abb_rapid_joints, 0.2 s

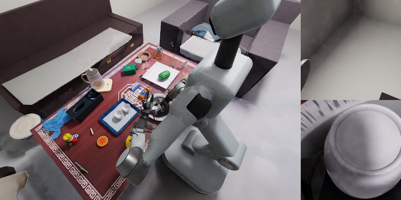R joints -46 48 -44 106 36 -22 6, 287 77 27, 32 65 -69, 86 -50 -8, 68. L joints 43 -24 50 -95 56 -26 -75, 305 113 311, 39 -82 42, -5 -47 -88, 88. Camera -49 535 1035, 36 -43 -83, -76 -65 0
T_ROB_R: MoveAbsJ [-46.5,48.3,-43.8,106.2,36.1,-22.5,5.7], vmax, fine, tool0;
T_ROB_R: g_MoveTo 67.5;
T_ROB_L: MoveAbsJ [42.8,-23.7,49.7,-95.3,56.5,-25.9,-74.8], vmax, fine, tool0;
T_ROB_L: g_MoveTo 88.1;

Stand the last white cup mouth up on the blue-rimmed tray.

T_ROB_R: MoveAbsJ [-46.4,48.3,-43.8,106.0,36.1,-22.3,5.5], vmax, fine, tool0;
T_ROB_R: g_MoveTo 56.8;
T_ROB_L: g_MoveTo 88.9;
